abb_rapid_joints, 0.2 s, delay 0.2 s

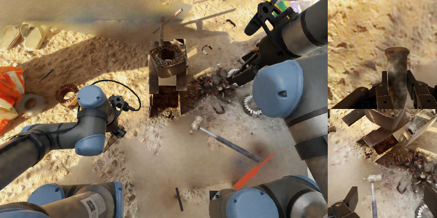R joints -74 -59 -116 -75 106 -37, 355 -242 364, 25 36 -90, 82 -58 0, 88. L joints -85 -80 -151 -40 90 33, 282 171 22, 0 0 -100, -48 -88 0, 27. Camera 1 -51 806, 46 2 -89, 3 -100 -1
T_ROB_R: MoveAbsJ [-74.2,-58.6,-116.1,-74.7,106.3,-36.8], vmax, fine, tool0;
T_ROB_R: g_MoveTo 87.6;
T_ROB_L: MoveAbsJ [-85.1,-79.6,-150.7,-39.8,90.1,32.9], vmax, fine, tool0;
T_ROB_L: g_MoveTo 27.2;

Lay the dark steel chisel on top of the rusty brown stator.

T_ROB_L: MoveAbsJ [-85.5,-69.5,-144.4,-56.1,90.2,32.5], vmax, fine, tool0;
T_ROB_L: g_MoveTo 0.3;
